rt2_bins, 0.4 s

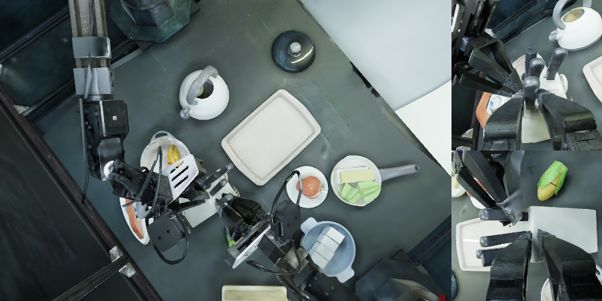R 189 6 145, -34 56 -75, 90 -4 -44, 5. L 162 34 153, 12 -95 -29, -87 4 -50, 9. Camera 148 21 766, -8 -10 -99, -78 62 0

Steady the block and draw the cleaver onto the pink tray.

0 127 128 127 128 128 128 242 115 129 151 126 126 128 255
